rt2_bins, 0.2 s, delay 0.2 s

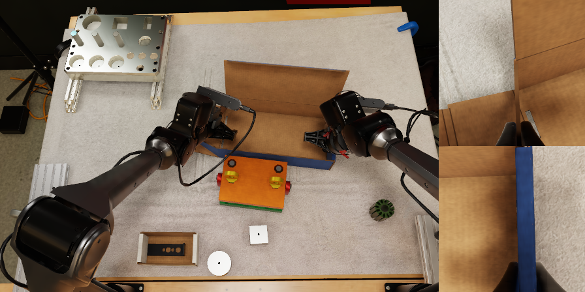R 342 -172 38, 34 -4 -94, -14 -99 -1, 8. L 411 91 49, 61 -30 -74, -44 -90 1, 3. Camera 11 33 853, 37 6 -93, 0 -100 -7

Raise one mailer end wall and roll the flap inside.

0 128 128 128 128 128 128 255 128 128 128 128 128 128 255
